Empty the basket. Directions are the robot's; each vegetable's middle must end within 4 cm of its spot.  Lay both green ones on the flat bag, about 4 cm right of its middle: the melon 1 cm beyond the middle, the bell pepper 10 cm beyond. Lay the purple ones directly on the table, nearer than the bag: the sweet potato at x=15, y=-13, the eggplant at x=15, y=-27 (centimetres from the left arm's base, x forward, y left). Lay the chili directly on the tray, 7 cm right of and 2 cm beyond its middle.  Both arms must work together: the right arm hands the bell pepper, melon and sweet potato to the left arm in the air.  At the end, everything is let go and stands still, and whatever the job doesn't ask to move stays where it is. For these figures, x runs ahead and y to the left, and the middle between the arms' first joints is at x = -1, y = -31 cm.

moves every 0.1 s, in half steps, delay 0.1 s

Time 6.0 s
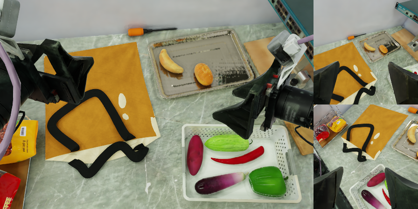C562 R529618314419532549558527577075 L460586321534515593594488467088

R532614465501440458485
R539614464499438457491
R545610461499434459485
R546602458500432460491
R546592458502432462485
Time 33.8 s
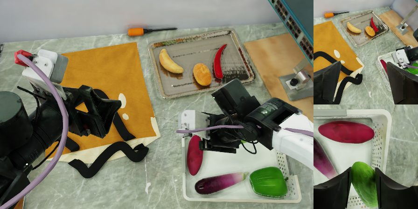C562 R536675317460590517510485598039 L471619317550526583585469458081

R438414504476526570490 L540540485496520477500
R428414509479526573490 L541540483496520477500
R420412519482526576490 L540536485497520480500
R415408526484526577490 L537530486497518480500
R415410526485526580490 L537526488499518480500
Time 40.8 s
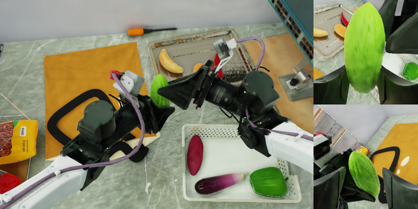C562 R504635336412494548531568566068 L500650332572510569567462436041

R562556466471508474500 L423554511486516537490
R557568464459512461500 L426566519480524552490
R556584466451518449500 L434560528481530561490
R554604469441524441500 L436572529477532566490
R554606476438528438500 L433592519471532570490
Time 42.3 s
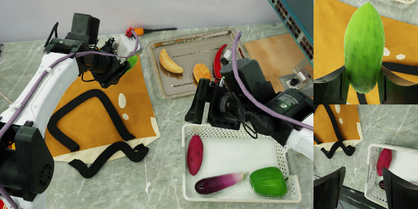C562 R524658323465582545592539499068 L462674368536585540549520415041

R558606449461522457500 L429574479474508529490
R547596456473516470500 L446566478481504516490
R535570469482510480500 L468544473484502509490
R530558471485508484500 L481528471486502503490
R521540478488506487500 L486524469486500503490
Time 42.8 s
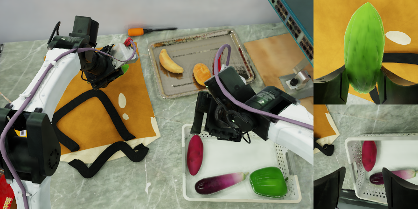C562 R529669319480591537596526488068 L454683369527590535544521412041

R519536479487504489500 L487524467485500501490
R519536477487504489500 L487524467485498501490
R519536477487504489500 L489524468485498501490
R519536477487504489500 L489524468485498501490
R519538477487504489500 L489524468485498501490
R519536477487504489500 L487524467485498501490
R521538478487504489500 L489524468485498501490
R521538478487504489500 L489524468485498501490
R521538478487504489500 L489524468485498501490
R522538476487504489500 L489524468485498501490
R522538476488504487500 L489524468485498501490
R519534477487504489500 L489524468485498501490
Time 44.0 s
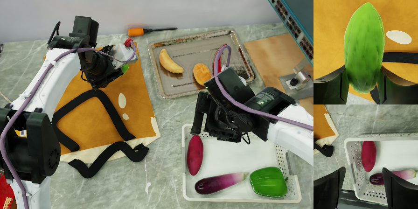C562 R529670319481591536596525487068 L454683369526590534543521412041

R517528483489502489500 L489520472487498501490
R515526482489502489500 L493510478489500500490
R515526482489502489500 L499504487
R515526482489502489500 L501502492
R515526482489502489500 L502500494
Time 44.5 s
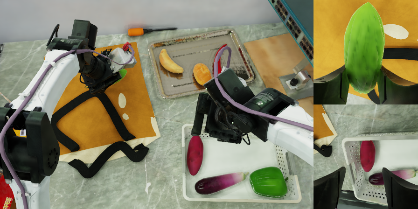C562 R529670319481591537596525487068 L452685366525592530544517412041

R515526482489502489500 L503500497
R515524482491502490500
R512518485492502493500
R511512489495500496500
R507508492
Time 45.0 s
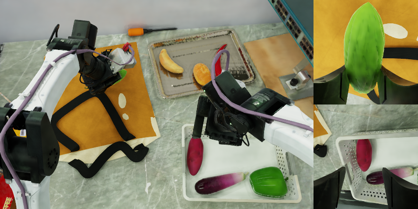C562 R531673317485593534597521485068 L452686366525592529544516412041

R507508494
R507506494
R506506496 L503496503
R506506496 L503494503
R506506496 L502492505
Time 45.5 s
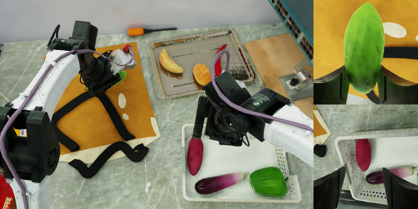C562 R531673317485593533597521485068 L452686365525593528543515411041

R504506495 L504492506
R498528493496502499492 L495502502
R491550490498502499492 L485512501
R486572492498502499494 L479524499
R480574501 L478530496
R481550512505502504500 L487518499505500498490
R480538518509502505500 L500508506508502497490
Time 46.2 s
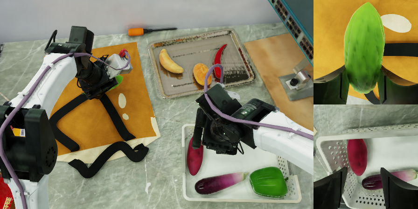C562 R530685314488595529597517484060 L448692363524594525544512411041

R482530519509502505500 L507502511510502495490
R484532515509502505500 L507502511510502495490
R487534512505502504500 L505502508508502497490
R489522511505502504500 L505496508508500497490
R493522508 L505492508508500497490
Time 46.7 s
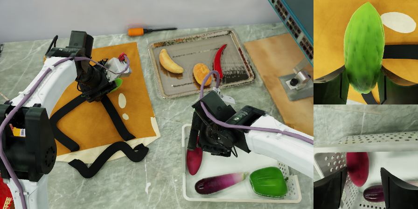C562 R528690315486594532597520484060 L448694363524593526544514411041

R499526502 L504492506508500497490
R500528500 L505492504506500496490
R497524501 L505492504506500496490
R493520506 L504488506506500496490
R493514506 L504488506506500496490
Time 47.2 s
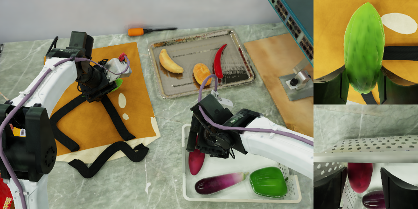C562 R528694315487594531597519484060 L448695363524593527544514411041

R493508506 L504488506506500496490
R493502506 L504488506506500496490
R494500504 L504488506506500496490
R496502505 L503488503505500498490
R496502505 L503488503
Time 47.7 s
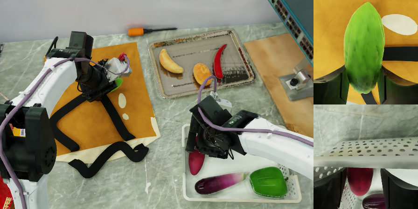C562 R528695315487594531597519484060 L448695364525593527544514411041

R496502505 L501486503
R497502503 L501484503
R499502504 L501484503
L501484503
L501484503
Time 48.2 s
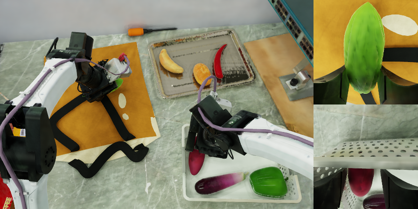C562 R528695316486594532597520484060 L448695364525593527544514411041

L501484503
L501484503
L501484503
L502484501
L502486501
L502486501
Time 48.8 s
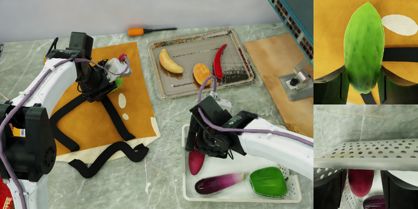C562 R527696316486594532597520484060 L448695364526593528544514411041

L501490503
L502492501
L502492501
L502492501
L502492501
L502492501
L502492501
L502492501
L502492501
R500500500500500500460 L502492501503500499526
R500500500500500500460 L502490501503500499526
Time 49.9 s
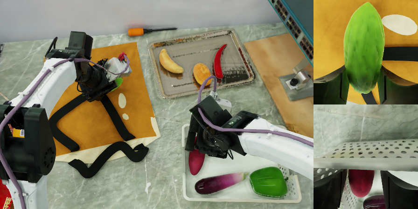C562 R527696316486593533597520484054 L448694364526592528544515411041

R500500500500500500460 L502488501500500500525
R500500500500500500460 L500486500
R500500500500500500460 L498470495
R500500500500500500460 L497448490
R503478497 L499422485499498497500
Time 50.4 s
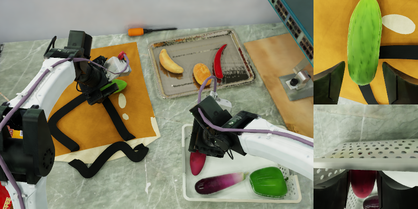C562 R527696316486594533597520484042 L448692363526592528544515411066

R504456495 L503404480498496495500
R507426492 L509398469492490488500
R507394492 L517404460483482483500
R497370503507500511490 L524418447471474474500
R493364506507498515490 L529426436463468467500
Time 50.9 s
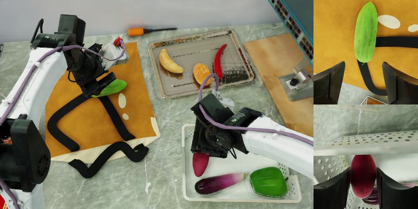C562 R528687315487594532597519483042 L451673361531590530548512413066

R490378505505498532490 L533432429458464463500
R484390503503496548490 L539436425455460460500
R476396508504494563490 L544438425454460459500
R463396512507492571490 L547436426452460456500
R447404516510488576490 L549430429454460457500
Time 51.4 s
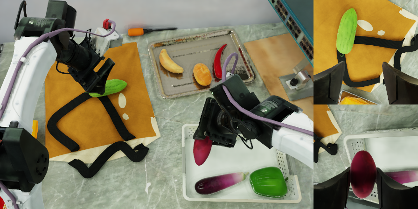C562 R527671317470588536590539482042 L456662353544587521563487423066

R436408521511486579490 L548426430455458455500
R430406527514486582490 L548422430457458456500
R426398532515488585490 L550418431457460456500
R425388534518488588490 L551416434458460454505
R427378534522488590490 L551424434455460455505
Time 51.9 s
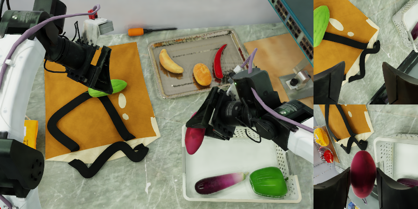C562 R520663322438569537569571483042 L464648343560578517571457444067

R429374535522488590490 L550432436453460454505
R433374536522488588490 L549436439453460454500
R441384531521488579490 L550434446455462455500
R454398525519488567490 L551430455459462455500
R465404519521490557490 L554430460464466459500
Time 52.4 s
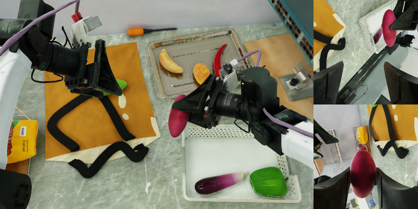C562 R509651328415534540532594488042 L471635330574565516567431474072

R471406515521490553490 L557434464467470462500
R464400516521490557490 L561444470475478471500
R457396518521490564490 L563456475479484477500
R455398517520490555490 L563478486484492485500
R459394512522490545490 L557498496486496491500
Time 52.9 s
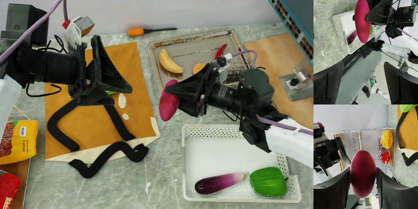C562 R501643335409505541501599490042 L481622321582553522556417494072

R473396505522492532490 L540508507491496495500
R485400501525494524490 L525514512493496497500
R494424498521496517490 L512512513494496500500
R497446497517496511490 L508508512
R497452497516496508490 L507508509
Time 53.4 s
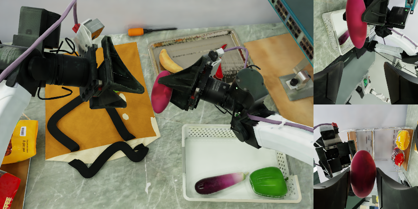C562 R498636336408495539491599493042 L485622321583552521553415498072

R497454497516496508490 L507508509
R497454497516496508490 L507508509
R497454497516496508490 L507508509
R497454497516496508490 L507510509
R497454497516496508490 L507510509
R497458497514496508490 L507510509
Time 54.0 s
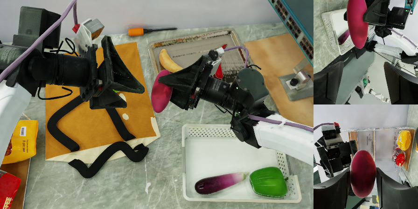C562 R498635337408493539490599494042 L485622321583552521553415498072

R498466495513496505490 L505510508
R498470495511496504490 L505510508
R498470495511496504490 L505510508
R498470495511496504490 L505510508
R498470495511496504490 L505510508
R498470495511496504490 L505510510
R498468495511496504490 L503510510
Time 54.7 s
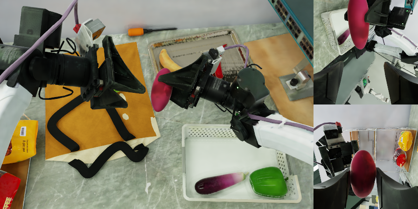C562 R498634337408492539489599495042 L486622320583552521553415498072

R498470495511496504490 L500508511
R498472495511496504490 L500508511
R498476495509496504490 L500508511
R498478495507496503490 L501508509
R498478495507498503490 L501508509
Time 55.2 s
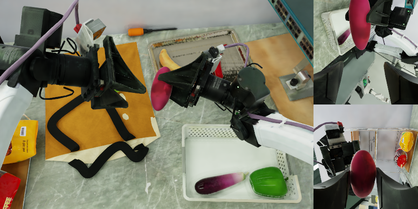C562 R498633337408491539489599496042 L486622321583552521553415498072

R498480495507498503490 L501508509
R498480495507496503490 L501506509
R498480493507496503490 L502506507
R498480493507496503490 L502506507
R498480495507496503490 L502506507
R498480495507496503490 L502506507
R498480495507496503490 L500504506
R498480495507498503490 L500506506
R498480495507498503490 L500506506
R500482496507498503490 L500506506
R500484496506498502490 L500506506
R498484495506496502490 L500506506
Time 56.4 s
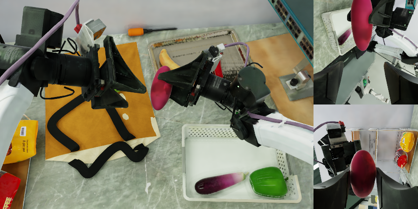C562 R498632337408490539488599497042 L486622321583552521554416498072

R498486495506498502490 L500504506
R498486495506498502490 L500502506
R500486496
R500488496 L499496502
R498488495 L500496500
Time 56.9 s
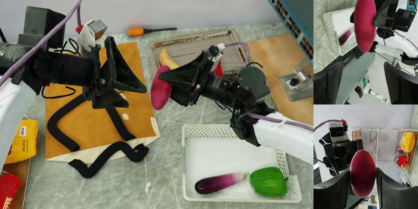C562 R498632337408490539488599497042 L486624322582553520554416500072

R498488495 L500496500
R500488496 L519506505
R498488495 L541514511
R498488495 L559528514
R498488495 L568542513
R498488495 L563554513
R498488493 L559552514
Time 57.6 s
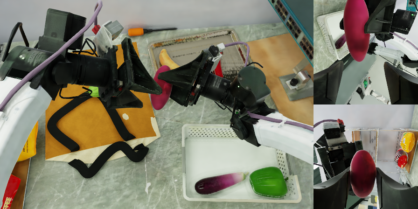C562 R498632337408490539488599497042 L496627322583553519554416497072

R500488496 L548542514
R500490496 L537532514
R500490496 L520522514
R501490496 L508518512
R500492496 L502516507500496500460
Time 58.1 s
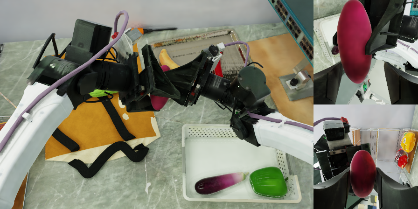C562 R498631337408489539488599498042 L503631323583552520554416497072

R501492496 L499516502497498501460
R501492498 L500518500497498501460
R498498495 L506504496499502497461
R498498495 L506504496499502497463
R498498495 L506504496499502497463
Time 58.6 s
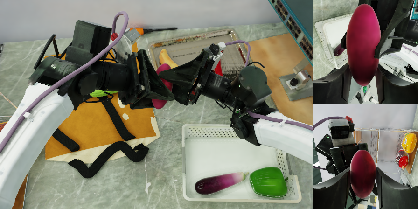C562 R498631337409488539487599499042 L503633324582554522555417499037

R498498495 L506504496499502497463
R498498495 L506504496
R498498495 L506504496
R498498495 L506504496
R498498495 L506504496
R498498495 L506504496
R498498495 L504504495
R496496494503498499527 L504502495
R497496492503498499527 L504502495
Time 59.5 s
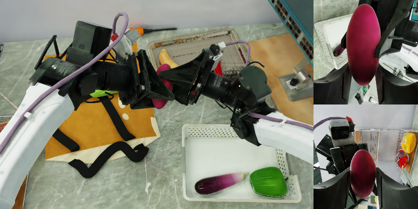C562 R498631337409489539487599498042 L503633324582553522555416499037

R497496492503498499526 L504502495
R501496496 L500502496
R504496501 L497502497
R504496501 L497502497
R504496501 L497502497
R506498502 L497502497
R506496502 L497502497
R530494499 L481496493
R555490497 L463490490
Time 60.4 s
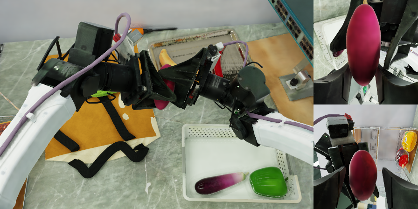C562 R497631336408489537487599498067 L504633324582553522554416498037

R585492485504502495500 L447498476499502502490
R612502481504506489500 L431508463500504504490
R609518471511512472500 L422528440506506519490
R596524466520514458500 L417542426510510530490
R574542462523514445500 L419556409517516545490
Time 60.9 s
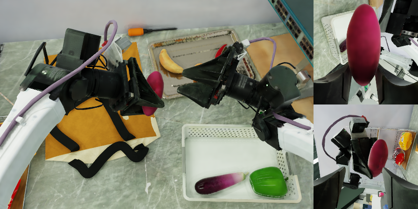C562 R514625333409491541494599509068 L495638319580556519558418499037

R565566463521512433500 L412576405523518558490
R563590470515512427500 L404590404524518567490
R563596475514512424500 L401600400524520571490
R563588475516506423500 L401602400525520576490
R564582471516502423500 L398602403525520576490
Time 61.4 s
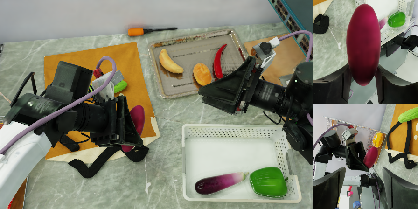C562 R523630325412515545530591527068 L482654301560577519580442483037

R567580470517496421500 L396600409526520578490
R571580465515492420500 L392600414526518578490
R572580461513486421500 L395596422525518576490
R574578457513482421500 L395594428524514571490
R575574456509474424506 L407584447521510557490
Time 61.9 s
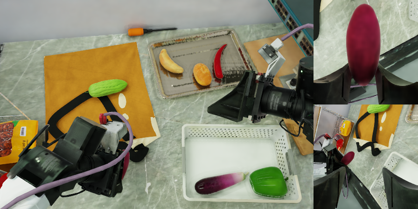C562 R531637321421541545559569541068 L469672283532592522591476467037

R575572454509470426506 L418576462520504544490
R574572451504464427507 L439562485517500528490
R572574450501460430500 L458554499514498518490
R571574448498454433505 L474530507511498511490
R571570448494448436500 L482512513510498508490
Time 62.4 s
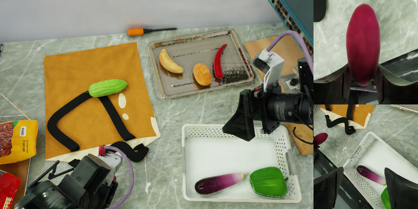C562 R543644315436568536571534562077 L459688273515596526593496462037

R568566445493444440505 L486498514510500508490
R566562444492440443500 L485496511508500507490
R566558439488436448505 L483496506505500508490
R566554439485434454500 L483498506505500508490
R565552441483430459505 L481498504505500508490
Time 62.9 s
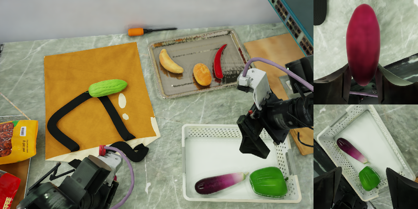C562 R551652309449584519556515582083 L459688274516595528593496462037

R566552439479428464500 L481498504505500508490
R564554439477426470500 L481498504505500510490
R564554439475426476500 L481498504505500510490
R565564437476436480500 L481498504505500510490
R567578431475446482500 L481498504503500510490
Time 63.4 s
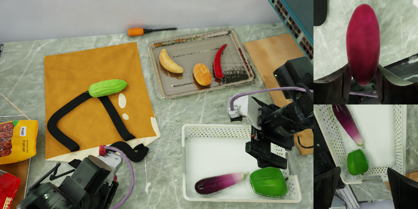C562 R559660304462592496515511598086 L459688275516595528593496462037

R555586433473464486500 L481498504503500510490
R544582442476478489500 L481498504503500510490
R528554459483490494500 L482498502503500510490
R522534470487496495500 L481498504503500510490
R518518475489500496500 L482498502503500510490
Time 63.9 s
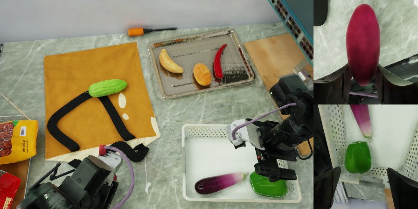C562 R565671298468594485500516599086 L459688275515595529593497462037

R517514472487502495500 L483498500503500508490
R517514468484502496500 L485498501502500507490
R518514464482502495500 L485498501502500507490
R518514464482502495500 L485498501502500507490
R518514464482504495500 L485498499502500507490
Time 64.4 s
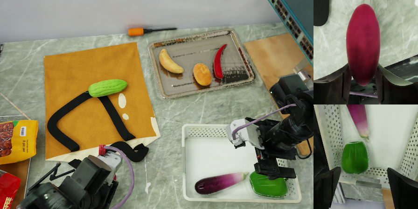C562 R565672299468594487499514599086 L459688275515595529593497462037

R518514464482504495500 L485498499502500507490
R518514464482504495500 L485498499502500507490
R516514463482504495500 L485498499502500507490
R517514461482504495500 L485498501502500507490
R517514461482504495500 L485498499502500507490
R517514461481504495500 L488498498502500507490
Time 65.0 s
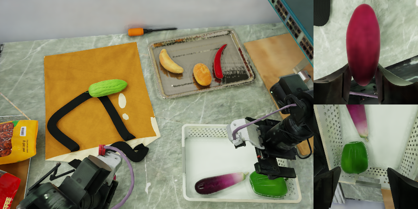C562 R565672300468594487499514599086 L459688275514595529593498462037

R517514461481504495500 L488498498500500506490
R517514461481504495500 L488498498
R517514461481504495500 L488498498
R517514461482504495500 L489498496
R515512465482502495500 L491498496
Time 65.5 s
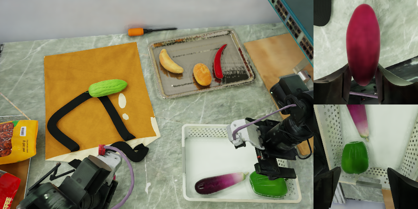C562 R565672299468594486499515599086 L459688275514595530593498463037

R513506473487502495500 L491498496
R509502478491500496500 L488498498
R508502479491500496500 L488498498
R508502479491502496500 L488498498
R508502479491502496500 L491498496
R508502479491502496500 L491498496
R509522478490506498500 L489512496
R509544476490512498500 L489526496
R509564476492514499500 L487540495
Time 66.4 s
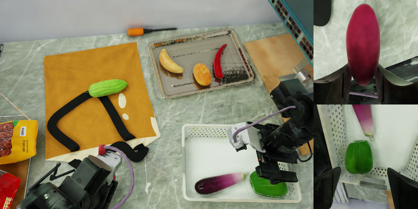C562 R567676295469593481501521598086 L458689275513595529593498463037

R504564489498516499500 L490544498
R499546502504512501500 L494532504
R496538509506510502500 L497524507
R496534509506506502500 L499516508
R496534505504506501500 L497516507
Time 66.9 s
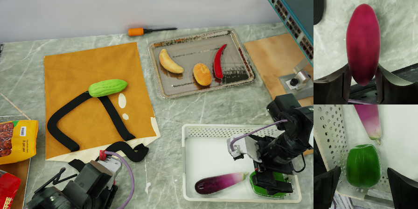C562 R568685293469593481506522597086 L458695274513595529593499463037

R497532501 L494514504
R497524503 L494512504
R497522501 L493508502
R497522501 L493506502
R497524497 L493504502
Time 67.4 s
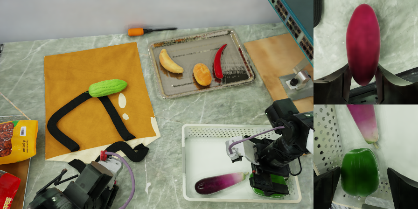C562 R567689293469593483507520598086 L458696274513595529593498463037

R497526497 L491504501
R497522497 L491504501
R496516499 L491504501
R496510499 L492504499
R497506497 L491504501
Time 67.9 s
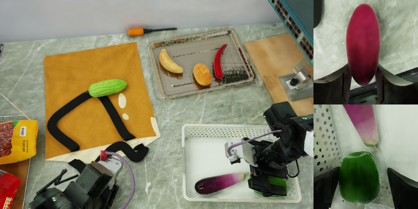C562 R567692293469593483507520598086 L458696274514595529593498463037

R497506497 L491504501
R498506495 L491504501
R498506495 L492504499
R498506495 L492504499
R498506495 L492504499
R498506495 L492504499
R498506495 L492504499
R498504495 L494504500
L494504500
